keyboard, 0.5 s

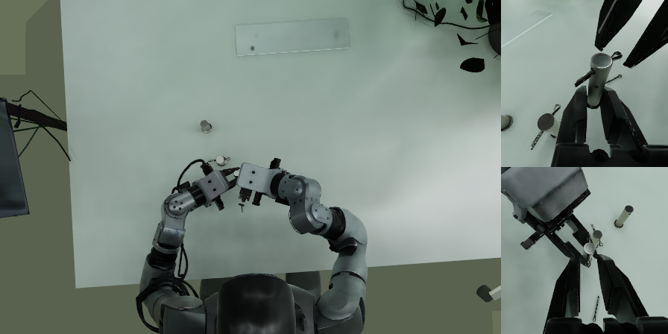R -14 967 32, -68 71 20, 28 0 96, 16. L -29 1018 38, 79 43 44, 49 0 -87, 13. Camera 1113, 0 100 5, 100 0 0

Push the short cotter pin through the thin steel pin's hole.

R> d12 r12 s3 L> a13 f1 w11 x13
